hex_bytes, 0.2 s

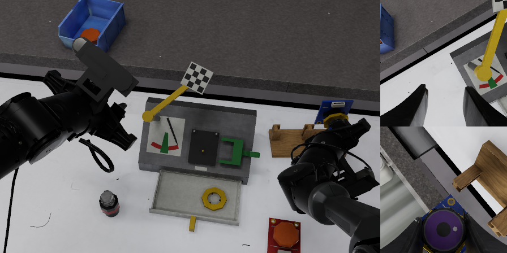R 287 658 458, 51 41 76, -60 80 -3, 34. L -128 518 419, 24 65 72, 77 33 -55, 33. Camera 758, 0 81 58, 100 0 0

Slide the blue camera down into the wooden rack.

8208358247F08097DEFFF800800800800800800A89
